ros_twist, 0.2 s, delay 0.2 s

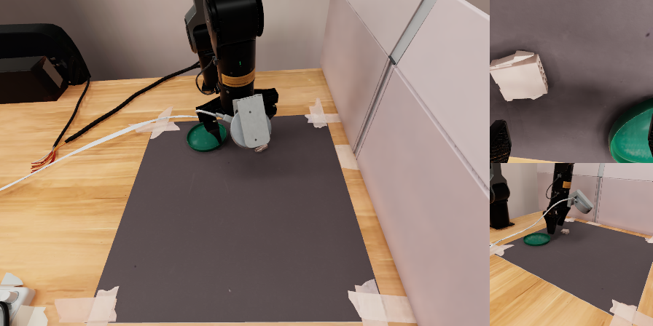R 227 72 35, -11 -5 -99, 32 -95 1, 82. Camera 580 120 370, -62 -8 -78, -3 100 -8

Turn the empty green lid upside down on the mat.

twist: {linear: {x: -0.022, y: -0.083, z: 0.001}, angular: {x: -0.06, y: 0.23, z: -0.37}}
gripper: {position: 0.100}
